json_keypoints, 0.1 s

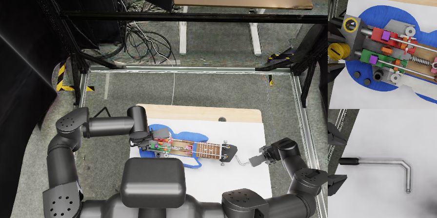R 290 -593 66, 6 -13 -99, 91 42 0, 54. L 319 73 159, -1 0 -100, -98 -18 1, 40. Camera 59 -16 1364, 36 -1 -93, 3 -100 2
{"right": {"points": [283.0, -578.1, 184.6, 256.4, -608.5, 65.7, 323.3, -577.8, 65.7]}, "left": {"points": [320.1, 73.3, 279.4, 289.2, 67.9, 159.7, 348.0, 78.6, 159.0]}}

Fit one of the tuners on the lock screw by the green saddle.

{"right": {"points": [283.1, -578.1, 184.6, 256.1, -608.7, 65.7, 323.8, -577.7, 65.7]}, "left": {"points": [322.0, 72.7, 279.6, 295.1, 67.5, 159.6, 348.9, 77.4, 159.6]}}
